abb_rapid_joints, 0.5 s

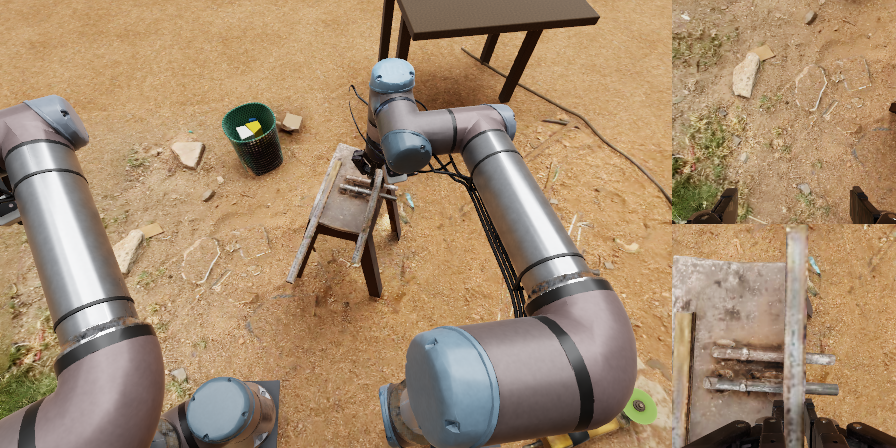R joints 96 -91 96 -97 -91 204, 477 -80 86, 4 -1 -100, -30 -95 -1, 19. L joints 119 -96 86 -83 -90 205, 330 595 186, 3 2 -100, 8 -100 -2, 88. Camera -83 31 806, 52 -1 -85, -3 -100 -1
T_ROB_R: MoveAbsJ [95.6,-90.8,95.8,-97.3,-90.8,204.1], vmax, fine, tool0;
T_ROB_R: g_MoveTo 18.6;
T_ROB_L: MoveAbsJ [119.1,-96.1,86.3,-82.7,-90.4,205.0], vmax, fine, tool0;
T_ROB_L: g_MoveTo 87.5;

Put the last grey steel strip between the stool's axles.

T_ROB_R: MoveAbsJ [109.4,-86.2,94.4,-100.3,-91.3,219.8], vmax, fine, tool0;
T_ROB_R: g_MoveTo 0.0;
T_ROB_L: MoveAbsJ [119.6,-95.8,85.9,-82.6,-90.5,205.3], vmax, fine, tool0;
T_ROB_L: g_MoveTo 87.6;
